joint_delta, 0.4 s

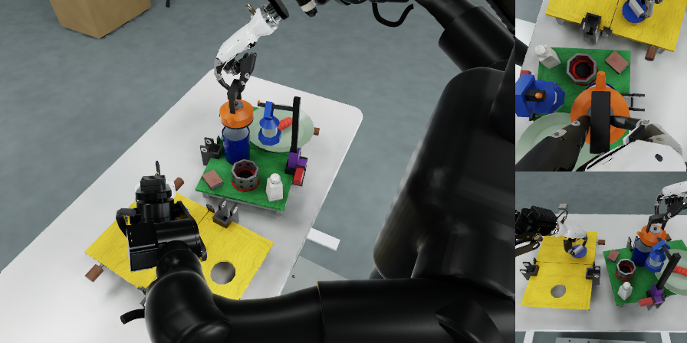R joints 89 -39 15 75 -61 41 -19, 488 -128 218, -13 40 -91, 95 30 -1, 18, tips -17 122 198, -18 160 214, -29 117 165, -49 121 160, -70 124 156. L joints -77 28 2 -64 101 -19 -8, 495 131 38, -11 -14 -98, 78 -63 1, 43, tips 19 98 206, 21 171 209, 30 114 157, 51 119 153, 72 124 149. Camera 112 398 697, 33 -55 -77, -86 -51 0

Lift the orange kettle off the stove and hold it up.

R495479501469539483428482t500500500i500500500 L501496502505501500500518t500497500i499504499
